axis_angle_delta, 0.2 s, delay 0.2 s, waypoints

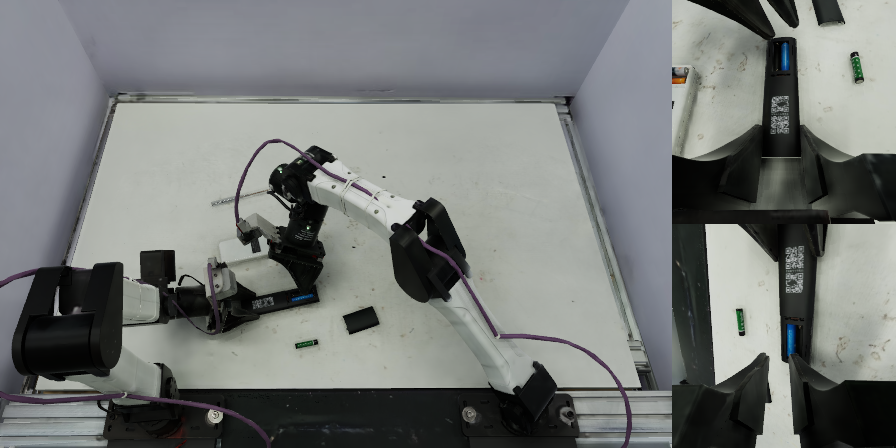R 234 75 56, -55 36 -76, 83 17 -53, 19. L 205 173 19, 21 -93 -31, -97 -23 2, 40. Camera -164 12 939, 51 0 -86, -1 -100 0

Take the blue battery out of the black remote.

right position: -0.5 1.4 -0.5; rotation: 0.81 0.57 0.13 3.8; gripper: 1.9
left position: 0.0 0.2 -0.2; rotation: 0.92 -0.12 0.36 1.1; gripper: 0.0
